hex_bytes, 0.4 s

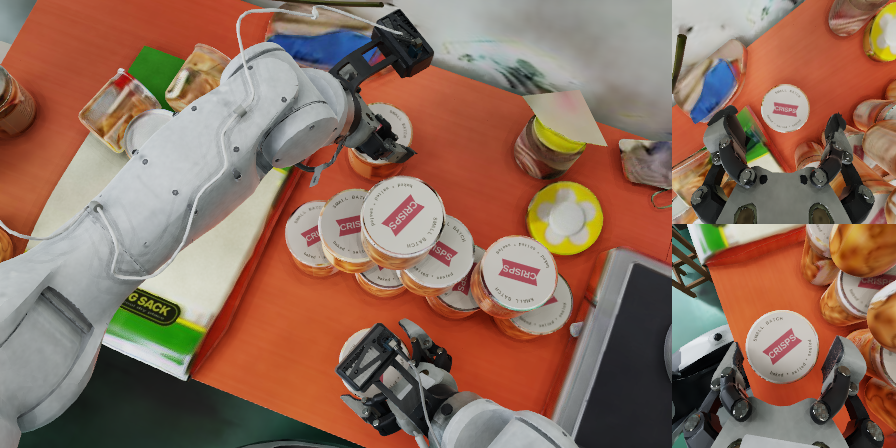R 48 862 71, -52 70 48, 67 -1 74, 109. L 54 809 368, 45 83 32, 58 0 -82, 109. Camera 936, 0 96 27, 100 0 0

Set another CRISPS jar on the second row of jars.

7DC7FC8267F280680270480080080080080080017C
